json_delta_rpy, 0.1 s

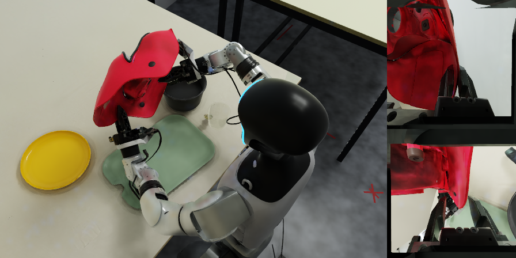R 403 -62 188, 46 85 -26, 35 -44 -83, 40. L 420 85 170, 75 -33 57, 66 29 -69, 7. Camera -139 338 893, 42 -40 -81, -69 -73 0

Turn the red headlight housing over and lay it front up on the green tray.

{"right": {"position": {"x": 1.3, "y": 2.7, "z": -1.1}, "rotation": {"roll": 0.0, "pitch": -0.3, "yaw": 0.2}, "grip": 0.30}, "left": {"position": {"x": -0.1, "y": -0.3, "z": 0.0}, "grip": 0.00}}
